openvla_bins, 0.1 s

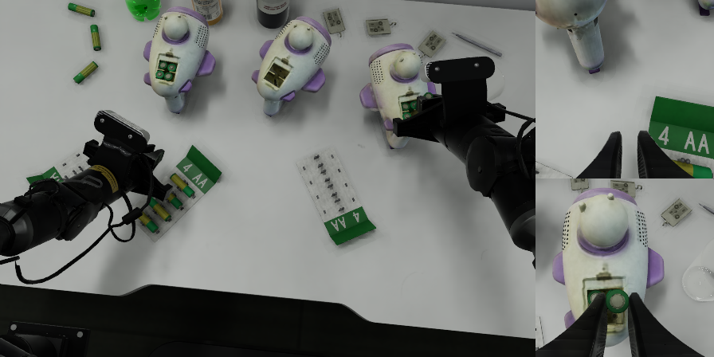R 232 -108 741, -10 -43 90, 99 -14 4, 13. L -183 -39 820, 34 -35 87, 86 50 -13, 10. Camera 863, 0 -25 -97

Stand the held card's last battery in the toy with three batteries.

128 126 126 131 128 128 16 128 128 128 128 128 128 23
